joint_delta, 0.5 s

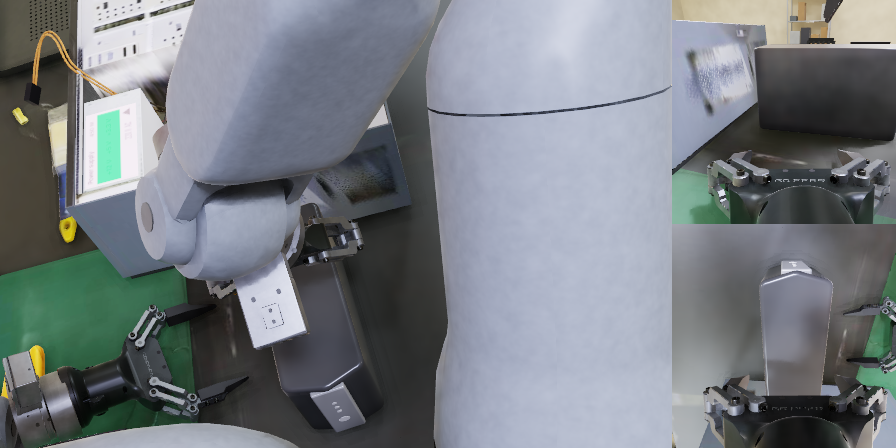R joints -109 -83 70 131 7 -12 -35, 347 -63 158, 34 3 -94, -8 100 1, 100. L joints 81 -71 -33 -95 -2 -1 71, 365 50 13, 27 -91 -31, -96 -28 0, 102. Camera -69 -189 865, 54 9 -84, -17 -96 -21

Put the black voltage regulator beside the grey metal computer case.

R462489507498483470488502
